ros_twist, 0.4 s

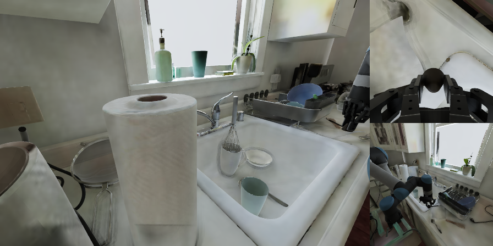R 280 -248 273, 3 -3 -100, -56 83 -4, 28. Camera 210 612 521, 76 -53 -38, -58 -82 -2

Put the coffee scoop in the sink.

twist: {linear: {x: 0.007, y: 0.059, z: -0.008}, angular: {x: -0.01, y: -0.05, z: 0.05}}
gripper: {position: 0.000}
